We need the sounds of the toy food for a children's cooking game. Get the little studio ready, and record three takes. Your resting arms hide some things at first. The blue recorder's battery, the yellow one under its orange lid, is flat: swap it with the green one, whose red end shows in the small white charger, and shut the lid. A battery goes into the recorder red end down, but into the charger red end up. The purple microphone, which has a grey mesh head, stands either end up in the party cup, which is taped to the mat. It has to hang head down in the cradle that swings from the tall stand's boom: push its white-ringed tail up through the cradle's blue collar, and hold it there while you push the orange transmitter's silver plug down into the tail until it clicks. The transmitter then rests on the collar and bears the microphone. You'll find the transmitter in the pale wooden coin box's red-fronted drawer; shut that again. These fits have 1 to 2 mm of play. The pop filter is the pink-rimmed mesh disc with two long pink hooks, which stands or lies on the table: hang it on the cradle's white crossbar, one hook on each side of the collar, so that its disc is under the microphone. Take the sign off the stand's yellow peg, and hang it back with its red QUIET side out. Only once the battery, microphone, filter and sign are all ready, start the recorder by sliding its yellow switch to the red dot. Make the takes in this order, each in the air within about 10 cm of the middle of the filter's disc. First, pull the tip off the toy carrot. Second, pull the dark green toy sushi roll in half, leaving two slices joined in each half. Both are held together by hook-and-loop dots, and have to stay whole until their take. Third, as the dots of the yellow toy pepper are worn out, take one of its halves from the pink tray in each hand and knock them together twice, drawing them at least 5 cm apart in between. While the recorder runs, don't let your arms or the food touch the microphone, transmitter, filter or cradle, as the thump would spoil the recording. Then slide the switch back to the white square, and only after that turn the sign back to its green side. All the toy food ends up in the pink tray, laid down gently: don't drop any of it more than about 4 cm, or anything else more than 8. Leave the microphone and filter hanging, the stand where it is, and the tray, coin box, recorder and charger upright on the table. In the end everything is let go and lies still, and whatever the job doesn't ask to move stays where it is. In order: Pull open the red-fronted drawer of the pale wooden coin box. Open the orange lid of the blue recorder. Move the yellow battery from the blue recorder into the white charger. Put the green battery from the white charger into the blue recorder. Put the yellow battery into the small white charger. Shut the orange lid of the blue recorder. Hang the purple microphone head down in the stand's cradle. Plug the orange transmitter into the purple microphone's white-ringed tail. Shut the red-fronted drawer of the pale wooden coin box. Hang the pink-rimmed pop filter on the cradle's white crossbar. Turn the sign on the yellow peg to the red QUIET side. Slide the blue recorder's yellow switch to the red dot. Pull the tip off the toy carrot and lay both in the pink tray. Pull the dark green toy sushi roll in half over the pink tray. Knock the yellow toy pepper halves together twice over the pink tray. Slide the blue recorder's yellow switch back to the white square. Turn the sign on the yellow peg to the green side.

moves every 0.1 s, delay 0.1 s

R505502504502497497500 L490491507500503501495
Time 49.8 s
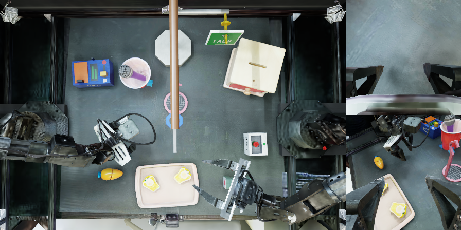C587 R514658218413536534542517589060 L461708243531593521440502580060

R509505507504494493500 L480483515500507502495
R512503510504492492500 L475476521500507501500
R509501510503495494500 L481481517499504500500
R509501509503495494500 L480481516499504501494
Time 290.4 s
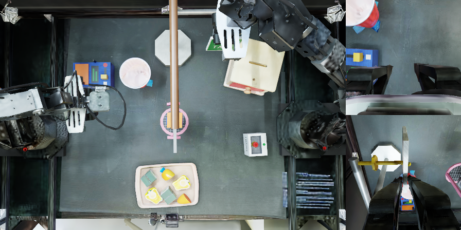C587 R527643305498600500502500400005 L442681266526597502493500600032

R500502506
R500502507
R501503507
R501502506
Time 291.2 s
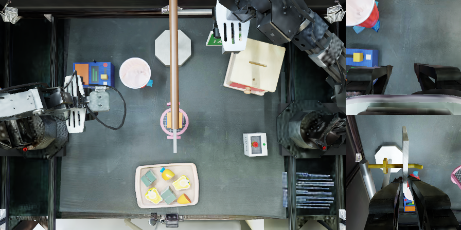C587 R527644308498600500502500400005 L442681266526597502493500600032

hold
hold
R500499499500500501523
R500500499500500500523
R500499499500500500517
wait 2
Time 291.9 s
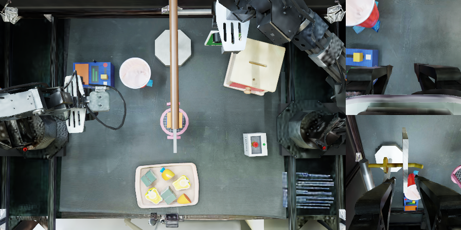C587 R527644308498600500502500400027 L442681266526597502493500600032

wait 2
R507480495501500501500
R514460490
R525465483
R532481478
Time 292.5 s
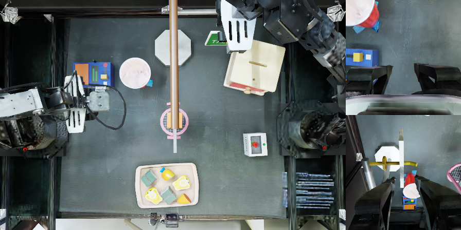C587 R530638306498600500502500400027 L442681266526597502493500600032

R533496478500500500500
R526501483
R522502485
R519502487
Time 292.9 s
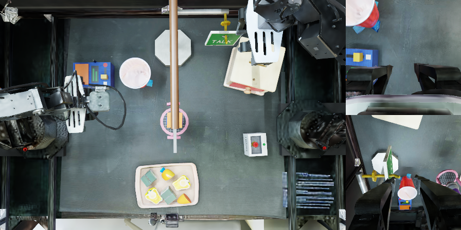C587 R540635299498600500502500400027 L442681266526597502493500600032

R518501489
R515501491
R512502493
R510502494
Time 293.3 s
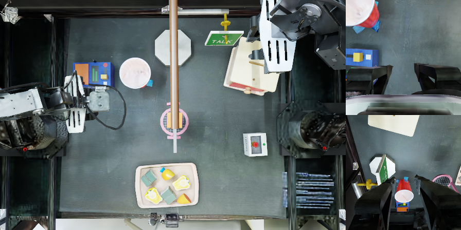C587 R545634296498600501502501400027 L442681266526597502493500600032

R509502495
R509502496
R508503496
R507502496
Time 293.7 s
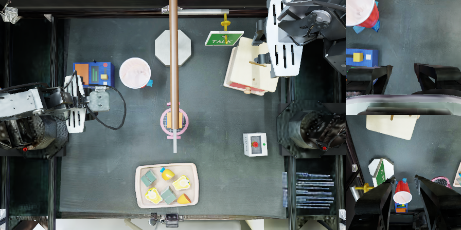C587 R548634294497600501502501400027 L442681266526597502493500600032

R505503498
R503502500
R502503500
R501503501
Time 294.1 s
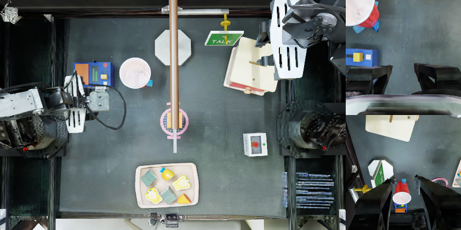C587 R549634293497600501502501400027 L442681266526597502493500600032

R501503501
R501503501
R501503500
hold
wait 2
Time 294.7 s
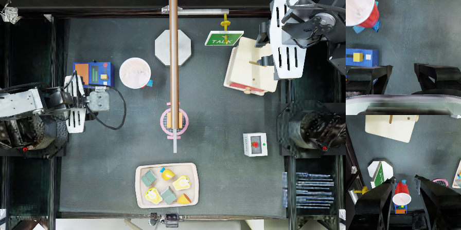C587 R550635293498600500502500400027 L442681266526597502493500600032

hold
hold
hold
hold
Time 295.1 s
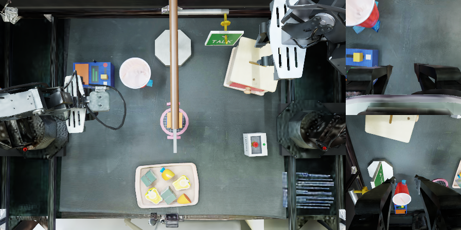C587 R550635293498600500502500400027 L442681266526597502493500600032

hold
hold
hold
hold
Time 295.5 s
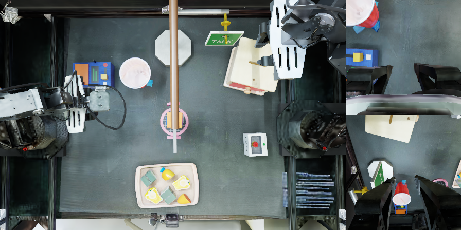C587 R550635293498600500502500400027 L442681266526597502493500600032

hold
hold
hold
hold
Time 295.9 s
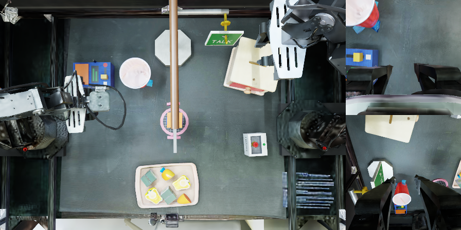C587 R550635293498600500502500400027 L442681266526597502493500600032

done
